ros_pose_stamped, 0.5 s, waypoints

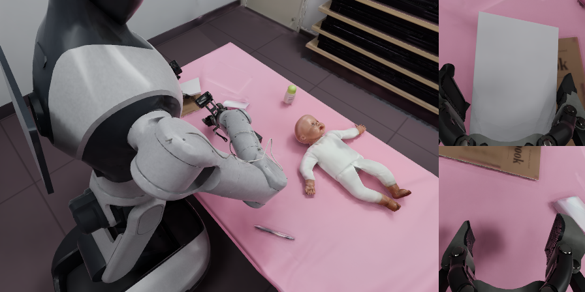R 360 148 76, 11 82 -56, 97 2 23, 90. L 362 379 66, 85 -5 -53, -13 -99 -11, 110. Camera -83 -490 900, 36 47 -81, 79 -61 0
right_pose: {position: {x: 0.3597, y: 0.1481, z: 0.0761}, orientation: {x: -0.578, y: -0.669, z: -0.393, w: 0.254}}
right_gripper: {position: 0.0901}
left_pose: {position: {x: 0.3618, y: 0.3793, z: 0.0665}, orientation: {x: -0.869, y: 0.083, z: -0.487, w: 0.016}}
left_gripper: {position: 0.1099}

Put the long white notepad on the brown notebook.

right_pose: {position: {x: 0.3620, y: 0.1266, z: 0.0873}, orientation: {x: -0.577, y: -0.669, z: -0.395, w: 0.253}}
right_gripper: {position: 0.0898}
left_pose: {position: {x: 0.3577, y: 0.3640, z: 0.0643}, orientation: {x: -0.870, y: 0.083, z: -0.485, w: 0.013}}
left_gripper: {position: 0.0887}
